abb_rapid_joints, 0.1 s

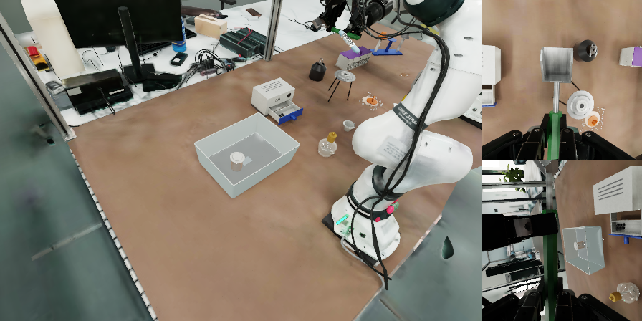R joints 34 24 13 -98 93 142 -19, 482 123 369, 4 94 -33, -12 -33 -94, 16. L joints -61 19 35 -90 -29 112 -19, 560 119 364, 2 -32 -95, 0 -95 32, 16. Camera -57 1133 788, 48 -45 -76, -62 -78 7
T_ROB_R: MoveAbsJ [34.4,23.5,12.5,-98.1,93.0,142.3,-18.6], vmax, fine, tool0;
T_ROB_R: g_MoveTo 16.5;
T_ROB_L: MoveAbsJ [-61.4,18.9,34.7,-89.9,-28.8,112.4,-18.7], vmax, fine, tool0;
T_ROB_L: g_MoveTo 16.4;

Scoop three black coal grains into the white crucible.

T_ROB_R: g_MoveTo 3.7;
T_ROB_L: MoveAbsJ [-61.4,18.9,34.8,-89.9,-28.8,112.4,-18.7], vmax, fine, tool0;
T_ROB_L: g_MoveTo 0.0;
